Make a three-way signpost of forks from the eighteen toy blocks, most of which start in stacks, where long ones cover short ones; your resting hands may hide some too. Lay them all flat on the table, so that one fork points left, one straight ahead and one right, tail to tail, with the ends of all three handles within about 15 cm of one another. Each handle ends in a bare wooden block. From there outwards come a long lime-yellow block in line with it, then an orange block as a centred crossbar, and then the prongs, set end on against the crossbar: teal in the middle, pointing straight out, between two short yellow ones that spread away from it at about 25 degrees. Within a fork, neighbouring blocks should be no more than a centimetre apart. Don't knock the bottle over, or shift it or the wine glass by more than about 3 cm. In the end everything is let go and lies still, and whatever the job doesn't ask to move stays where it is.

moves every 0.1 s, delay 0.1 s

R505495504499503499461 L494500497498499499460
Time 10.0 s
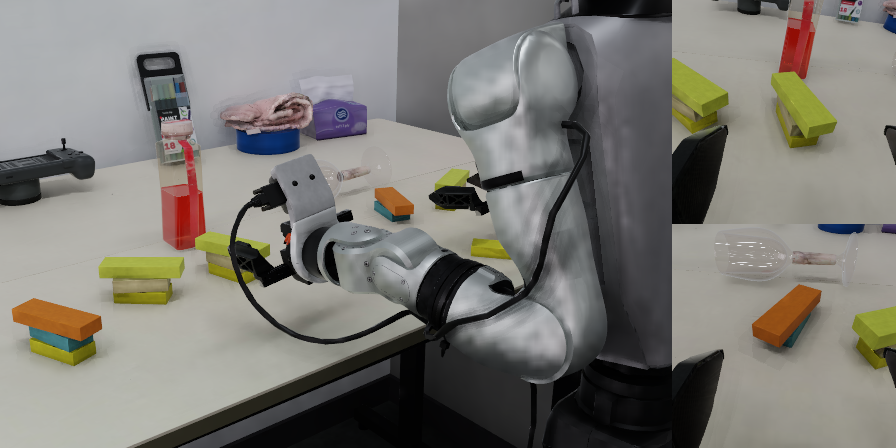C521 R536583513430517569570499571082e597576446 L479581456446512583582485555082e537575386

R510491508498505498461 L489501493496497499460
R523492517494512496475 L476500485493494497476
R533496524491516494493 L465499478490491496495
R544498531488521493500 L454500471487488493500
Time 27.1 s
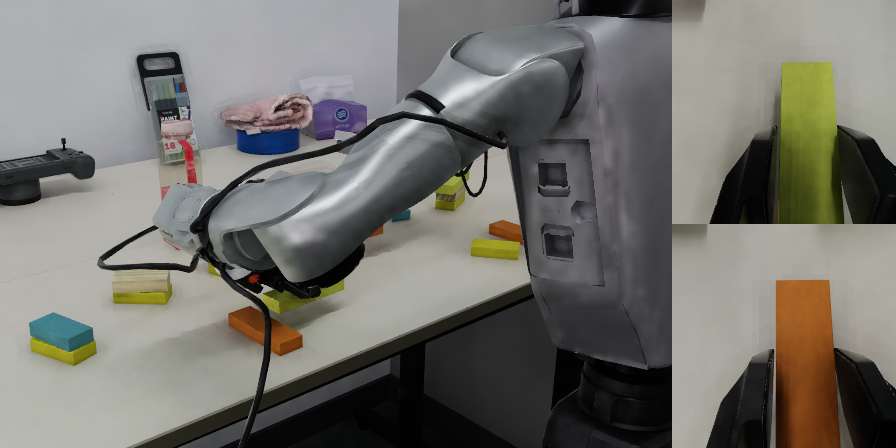C521 R501592486444569453438502578028e565551486 L494595447562561550564498423028e492553387

R502513500 L506511500e500500500
R503514500 L503516498e500502503
R503513501 L501515497
R503511500 L499512497
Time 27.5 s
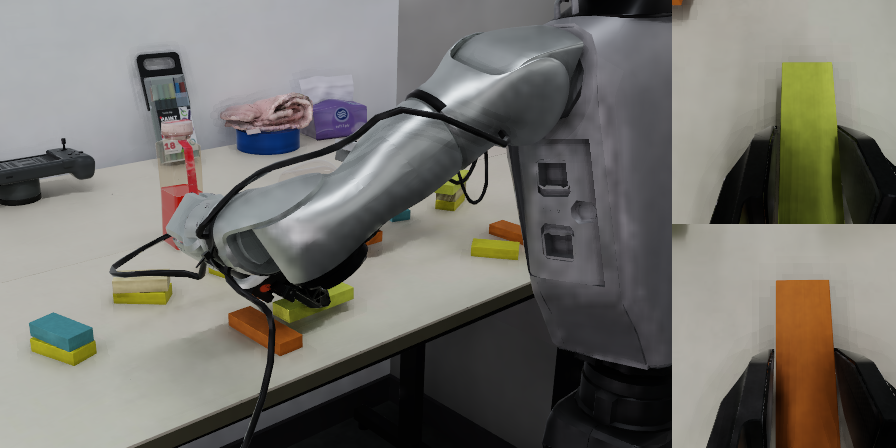C521 R500595486444569453438502578028e564551485 L494598447561562550564498424028e492553387

R502508500 L501508498
R502506500 L502505498
R503505500 L502503499
R502504500 L502503499
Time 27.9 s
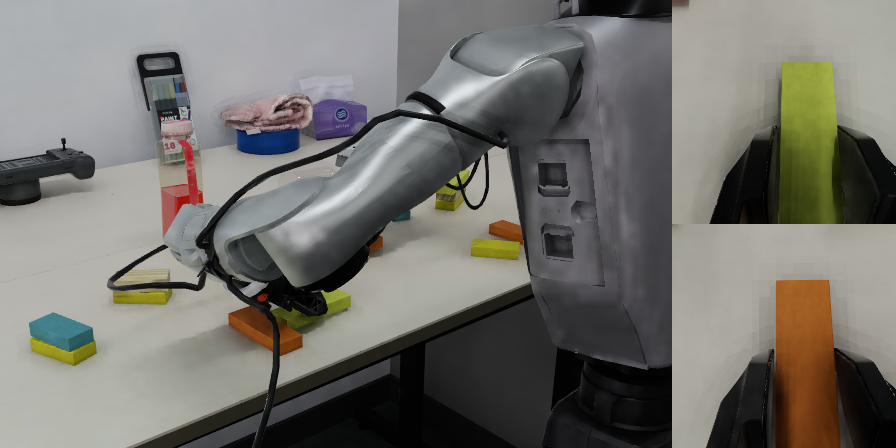C521 R501596486444569454438502578028e564552484 L494599447561561550565499424028e493554388

R502503499 L502503499
R502503500 L503503499
R502502500 L502502499
R502502501
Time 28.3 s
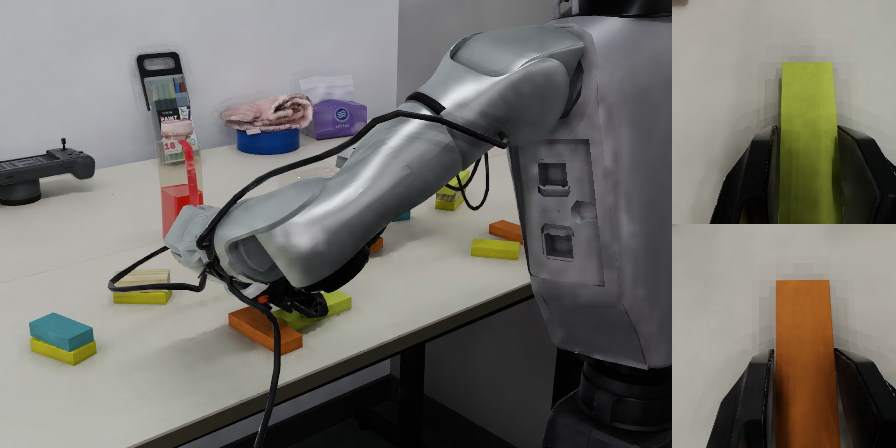C521 R501597485445569453438502578028e564552484 L494600447561562550564498423028e493554388

R502502500
hold
hold
hold
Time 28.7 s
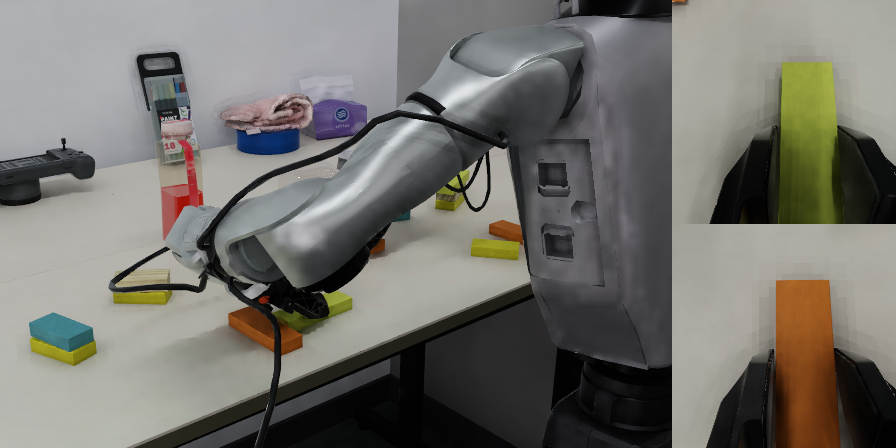C521 R501597485445569453438503578028e564552484 L494600447561562550564498423028e493554388

hold
R499500500500500499514 L500500500500500500514
R499500500500501499514 L500500500500500500514
R500500501500501499511 L500500500500500500510
hold
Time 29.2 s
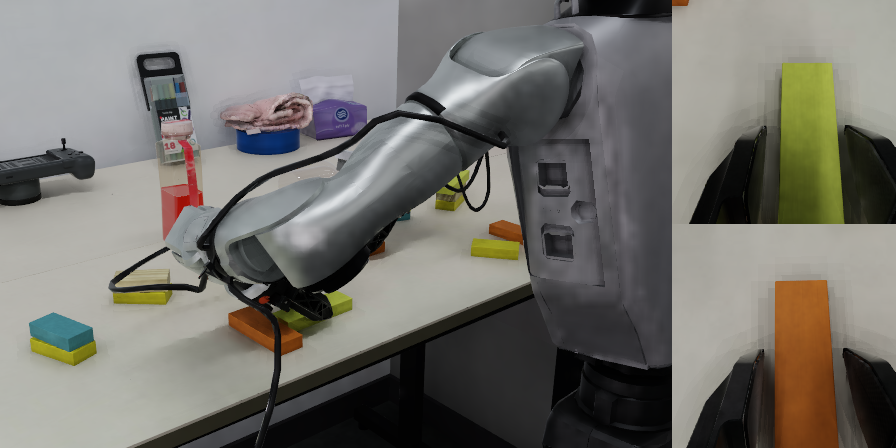C521 R501597486445570454438504579040e564552484 L494600447561562550564498423040e493554388

hold
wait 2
R500489500 L500490500
R500479500 L500480500
R500469502500503501500 L496468500500496500500
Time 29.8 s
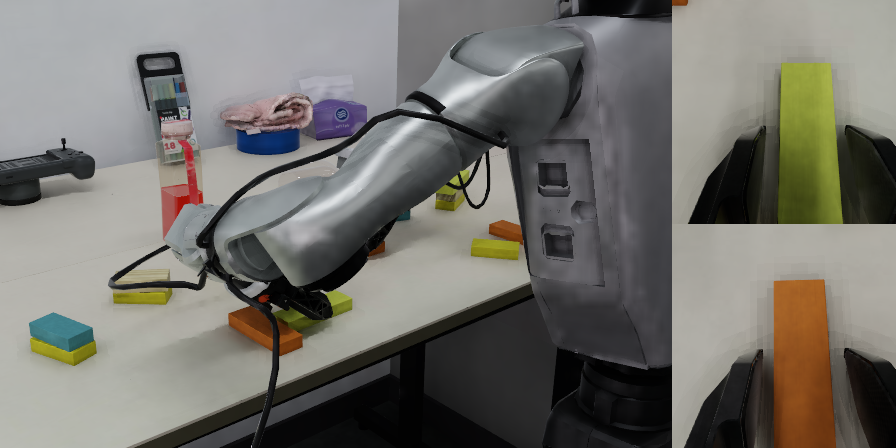C521 R502595487446571455439503579040e566551485 L494598446561562549564498423040e492552386

R499463502498507502500 L491464499500492501500
R501469509497517504500 L480468497499483501500
R502477515497524505500 L471473497499475502500
R505487521497532505500 L461483495498468502500
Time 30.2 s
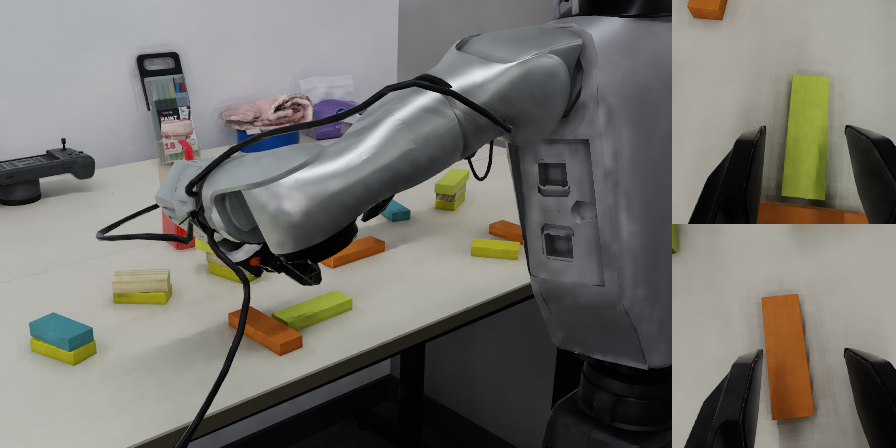C521 R503586491437570466454502589040e572551488 L488588444551565557576497435040e491544381

R507492526497536505500 L455489495498464503500
R509494529498538505500 L451493494497462503500
R509493531499539504500 L449494492496461503500
R510493532499540502500 L449495491496461502500
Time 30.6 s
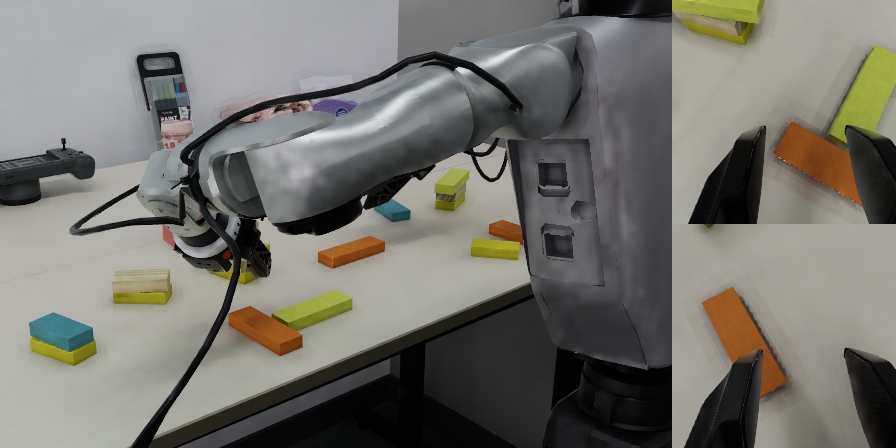C521 R505585502426567497498502600040e577556487 L472587441520570569597497475040e492539377

R511495531499539500500 L449496489495461502500
R514498533499540497500 L449497487494461501500
R516500533498540496500 L448497485494461500500
R519503534496541493500 L449499484494460498500
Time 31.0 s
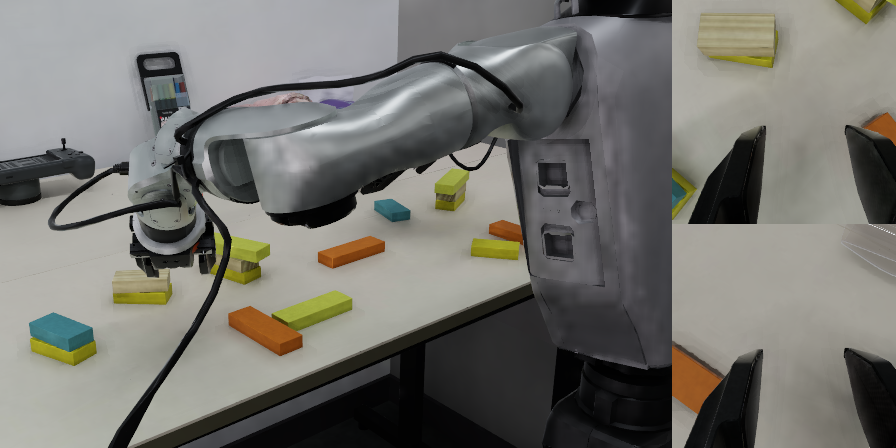C521 R507584512433568530543503590040e572560481 L455586439487574566598498520040e491539379

R520505537496541492500 L451502482493460497500
R521512534494540491500 L454505479492461496500
R521518532492539491500 L456506477492462495500
R518518526492533492500 L463509478493467495500
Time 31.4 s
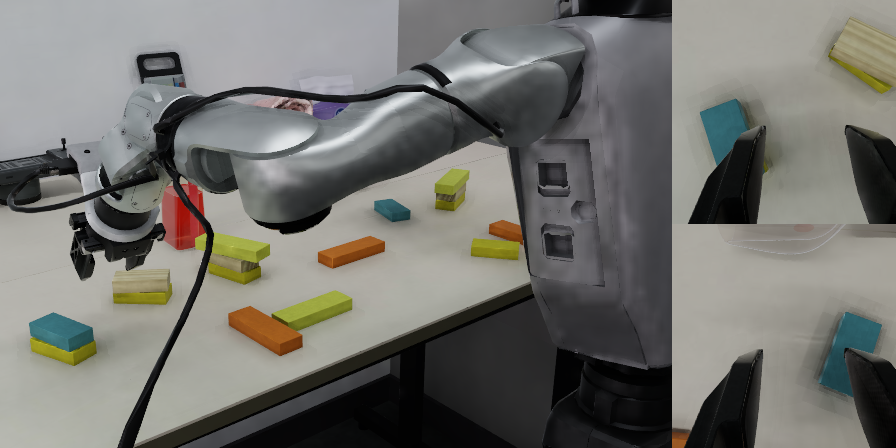C521 R512585524456575550577503564040e561559477 L439585436464577553581498558040e488541386

R515516521493527493500 L469512479494473496500
R510512513496518495500 L479512481494481498500
R506509508498511497500 L485508485495488499500
R502504504500504498500 L492504490497494500500
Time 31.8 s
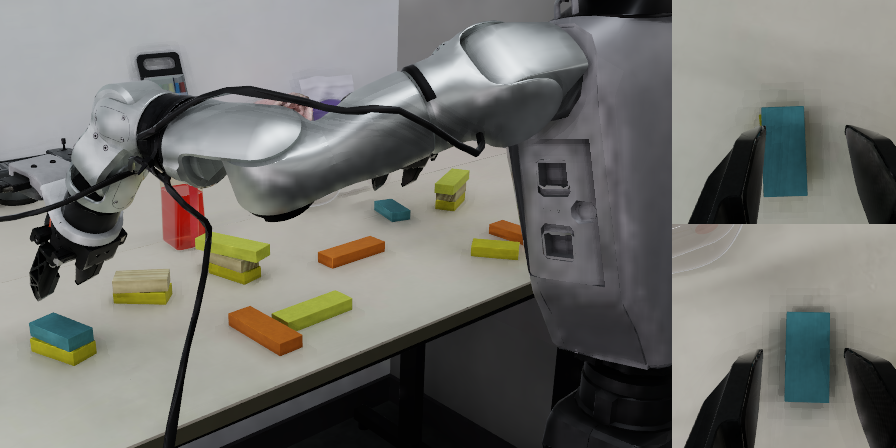C521 R517590531478582553593502536040e555553477 L430588431455581537560497580040e486543395

L495501494498497500500
R500497502 L497499498
R500497502 L498499498
R499496502 L499499499
